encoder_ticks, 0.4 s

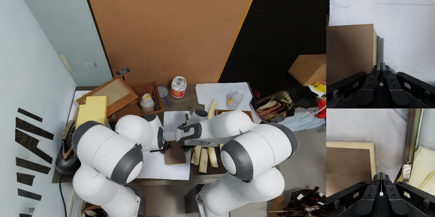R joints 33 -4 -14 -165 21 149 -48, 267 -129 54, -25 13 -96, 4 -99 -14, 1. L joints -40 2 2 -159 -41 152 135, 260 19 51, -23 -21 -95, -4 98 -20, 2. Camera -95 49 1165, 51 -3 -86, -4 -100 1
2427,2007,1892,167,2291,3740,1499,1,1595,2074,2076,234,1583,3779,3581,2

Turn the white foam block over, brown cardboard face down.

2430,1970,1901,171,2264,3708,1544,0,1595,2067,2076,232,1584,3775,3577,0
